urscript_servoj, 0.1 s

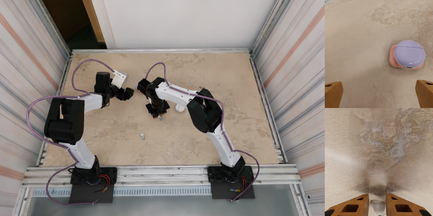R joints 47 133 107 -65 0 22, 298 18 20, -1 -2 -100, 42 -91 1, 15. L joints -8 101 49 11 19 15, 436 192 75, 67 -41 -61, -54 -84 -2, 73. Camera -174 0 939, 49 0 -87, -1 -100 0
servoj([0.8248, 2.3148, 1.8593, -1.1419, -0.0043, 0.3834]) # right
rq_move(214) # right
servoj([-0.1358, 1.7552, 0.8621, 0.1896, 0.3273, 0.2702]) # left
rq_move(53) # left

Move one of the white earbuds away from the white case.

servoj([0.8266, 2.3244, 1.8519, -1.1100, -0.0032, 0.3938]) # right
rq_move(224) # right
rq_move(52) # left
